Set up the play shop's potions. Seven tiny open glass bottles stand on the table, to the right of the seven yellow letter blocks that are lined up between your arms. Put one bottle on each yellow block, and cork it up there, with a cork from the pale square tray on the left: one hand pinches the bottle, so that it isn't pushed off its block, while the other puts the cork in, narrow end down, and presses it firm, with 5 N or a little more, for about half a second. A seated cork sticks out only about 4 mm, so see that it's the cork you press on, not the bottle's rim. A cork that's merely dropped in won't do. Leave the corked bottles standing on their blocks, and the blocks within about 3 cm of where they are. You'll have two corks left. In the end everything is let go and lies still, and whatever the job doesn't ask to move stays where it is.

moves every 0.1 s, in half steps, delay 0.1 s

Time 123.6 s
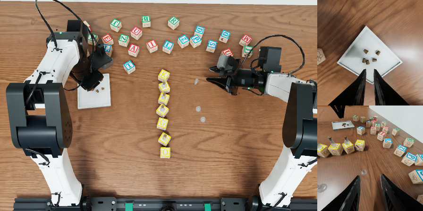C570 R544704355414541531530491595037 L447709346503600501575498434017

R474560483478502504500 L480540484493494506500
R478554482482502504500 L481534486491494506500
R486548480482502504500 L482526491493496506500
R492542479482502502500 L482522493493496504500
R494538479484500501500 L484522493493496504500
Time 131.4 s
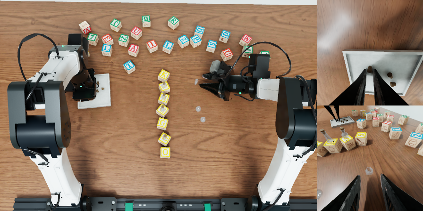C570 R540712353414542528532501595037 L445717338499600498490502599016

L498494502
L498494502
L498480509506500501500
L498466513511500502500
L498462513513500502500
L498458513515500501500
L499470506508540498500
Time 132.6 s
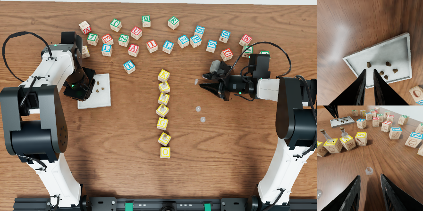C570 R540712353414542528532501595037 L443712338505600500544498590016

L505496515496648493500
L504500511494648493500
L502500512495648495500
L503500514497650496500
L502500512496650499500
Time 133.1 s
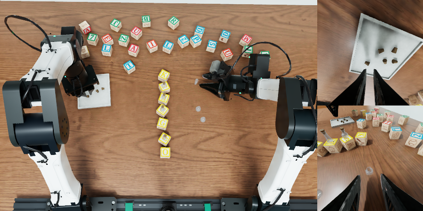C570 R540712353414542528532501595037 L443712338506599490596497526016

L500500510495650503500
L502500512495652505500
L502500512493652507500
L500498510494652509500
L498500511494650509500
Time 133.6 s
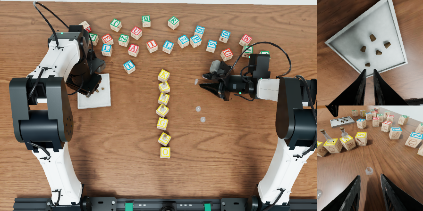C570 R540712353414542528532501595037 L443712339494599486582497443016

L497500507494650511500
L498500498495650513500
L501494496496612511500
L504490497498576509500
L504490501499542506500
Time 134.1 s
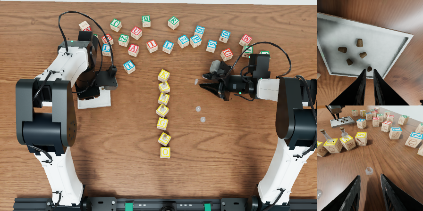C570 R540712353414542528532501595037 L443715339483598492523497403016

L504490501499526504500
L507486505500518502500
L509486506502514502500
L509486506502512502500
L509486506502510502500
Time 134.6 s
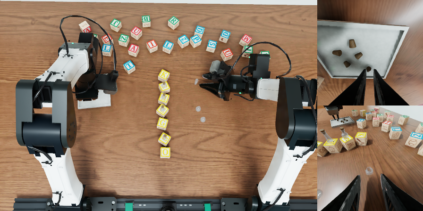C570 R540712353414542528532501595037 L443716339482598492515495401016

L507486505502508502500
L503488505502504502500
L501492504
L500496502
L501496504
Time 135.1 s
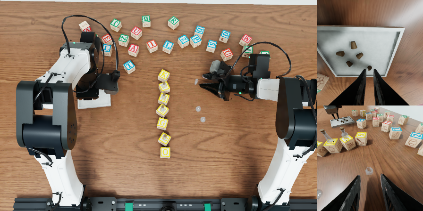C570 R540712353414542528532501595037 L443714339481598494512496401016

L501496504
L501498504
L501498506
L501496504
L501498504
L501498504
L501498504
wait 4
R494508501 L504502497500508500500
R488514500 L507502494500516500500
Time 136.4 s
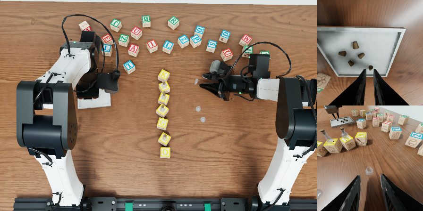C570 R540712353414542529532500595037 L444714340481598495512497401016

R489516498 L506502491498516500500
R485518495 L504512489498512500500
R485516497 L499522486496506501500
R485516499 L498526480494504501500
R485516499 L496528478492502502500
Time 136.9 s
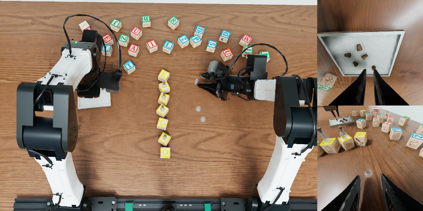C570 R538714354413541529531499595037 L445713341481598499506500400016

R484516499 L498530478492502500500
R486514501 L498530480492502500500
R488514500 L498532480492502500500
R492512502495502497500 L498530478492502500500
R496512501 L497530476490502500500
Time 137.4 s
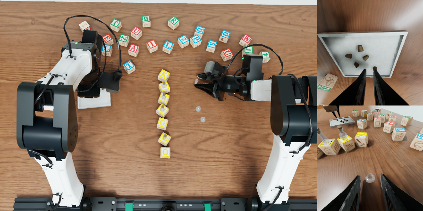C570 R536715354413541528530500595037 L445714342481598500506501400016

R496510501 L497530476490502500500
R496508503 L497528476490502500500
R498508502 L497528476490502500500
R498508502 L498524480492502500500
R498506502 L498520488494502499500
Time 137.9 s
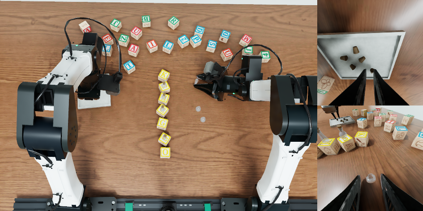C570 R536715354413541528531501595037 L445715340481598498505499400016

R498504502 L498514492
L499512494
L501508496
L500504498
hold
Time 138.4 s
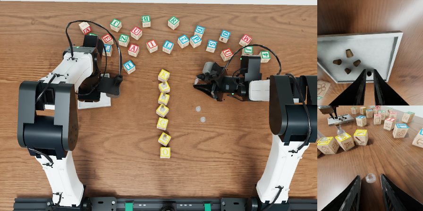C570 R536716354414542528531501595037 L445717339480598496504497400016

hold
hold
R500498502502500500473 L500506498498500500500
R500498500502500500473 L501512496496500501500
R500498500502500500488 L499510496496500501491
L499510496496498501491
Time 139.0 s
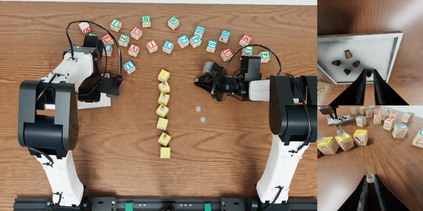C570 R536716354414542528531501595014 L445717339480598496504497400011

L499510494
L501510494
R500500500500500500506 L501508494
L499510494
R500494498 L499510496
R500488498 L499510496
R500476500 L500498498498500500500
R500466500 L500486500500500500500
R500466502 L500480502
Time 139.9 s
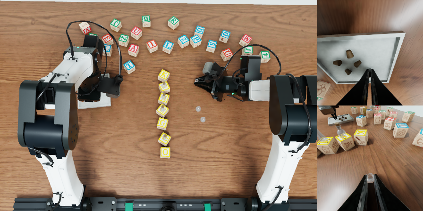C570 R535716353414543527531503595014 L445717339480598497504497400007

R499466506 L500474502
R500470508506500501500 L501470506
R499474506 L501468514506498501500
R499474506 L502468518508498500500
R499474506 L500468522510498500500
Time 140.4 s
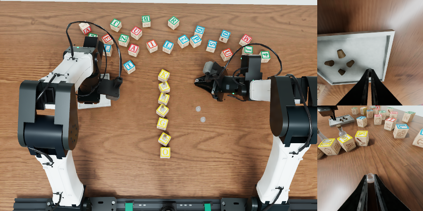C570 R535715353414543527531503595014 L444717336480598492504493400007

R501476506 L500470522510500500500
R501486504 L500470522510500500500
R500494502 L500470522510500500500
L500470522510498500500
L502472520510498498500
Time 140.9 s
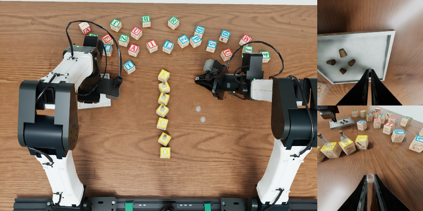C570 R535712354414542528531501595014 L444716338480598493504494400007

L501478514508500498500
L502482508506500499500
L501486506
L501492504
hold
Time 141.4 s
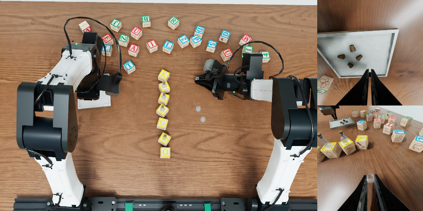C570 R535712354414542528532501595014 L445713340480598496504497400007

hold
hold
R500492502 L502484500501500496500
R500484502 L502468500500500492500
R496472503 L525450511503500473500
R493462506502496500500 L544440524505500456500
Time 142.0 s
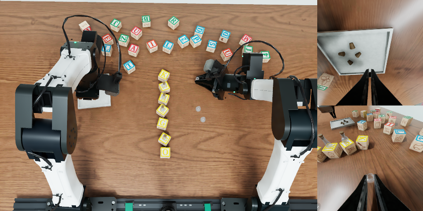C570 R535711353414543528532502595014 L446709339483598495504496400007

R480462510504490499500 L570454531506500438500
R466466515506484501500 L591470534506500427500
R452476516510476500500 L607484533504502420500
R446486513511472502500 L615492532499502416500
R444498514509470502500 L616500529496504413500
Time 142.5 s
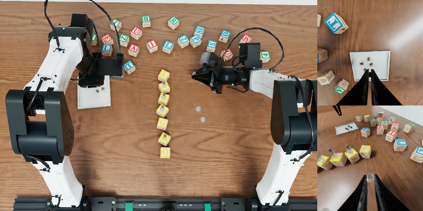C570 R529702356412543520524503597014 L461699347523597503504502400007

R443516510504470501500 L616506527492504412500
R444526507502470502500 L614504528494502411500
R447526509505470503500 L614496536496502411500
R451524508507472503500 L613490534496502411500
R455524507507476503500 L615490532494502409500
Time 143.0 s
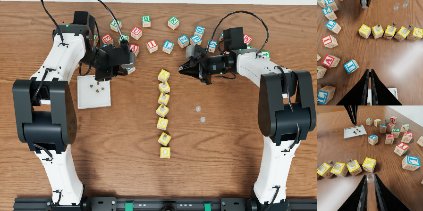C570 R519702358410544504506504600014 L481697354566575504502503400007

R460526504507480503500 L611494522489502418500
R467530501505486503500 L610500510483502426500
R475532497501490504500 L593514493477504448500
R481534496498494502500 L568532474468502466500
R485532499 L543544471469500480500
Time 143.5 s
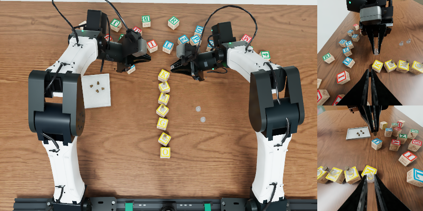C570 R513702359410544499499500600014 L499691362589545507502511401007

R487530498 L529548474471500488500
R491530498 L518546476474500491500
R493530497 L512546479478502492500
R493532497495498503500 L506546480480502494500
R493530497495498503500 L506546480480502494500
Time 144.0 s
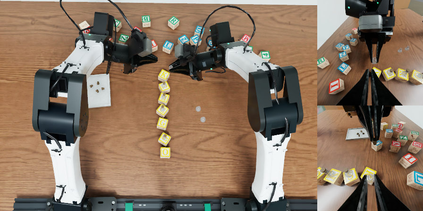C570 R512703359410543499498498600014 L502692361590542506504506400007

R495526495494498501500 L506546480482502493500
R497512496 L506546480482502493500
L504540481485502497500
L503522487489502498500
L503504495
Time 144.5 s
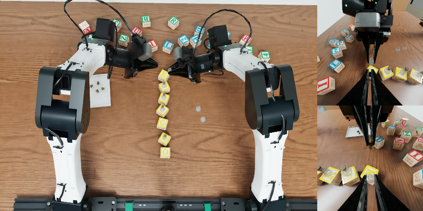C570 R511706358410543497497501600014 L502698359591541502503498400007

hold
hold
hold
hold
hold
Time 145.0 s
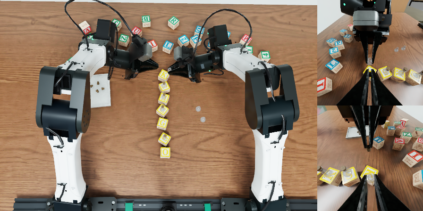C570 R511706358409542497497501600014 L502698358592540501503497400007

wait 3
R492502500 L501500504
R484502499 L503502504
R484502499
R483506495 L503502504
R485508497 L501502504
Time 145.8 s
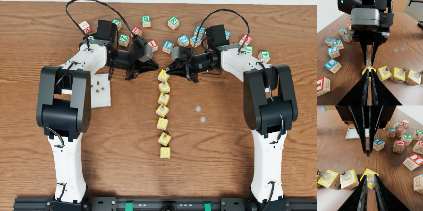C570 R509705359409542497496499600014 L503698358592540501502496400007

R487510497 L501502504
R489516494495502497500 L501504504
R493520493493502497500 L503506504
R497524495493502497500 L503508504
R501524494495504497500 L502510502
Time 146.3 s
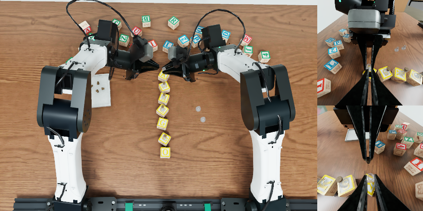C570 R506706359409541496496499600014 L503698358592540501502498400007

R501518496 L502510502
R502516491495502495500 L502510500
R503516487493502495500 L500508500
R502516489493502495500 L500508498
R502516489495502495500 L498508498
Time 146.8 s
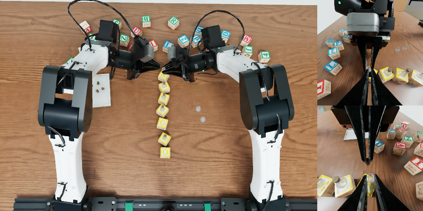C570 R506706359409541497496499600014 L504699359592540501502498400007

R502516489495502495500 L498508498
R502516491495502495500 L497508496
R503512493 L497508496
R504508497 L499508496
R502504498 L500504498
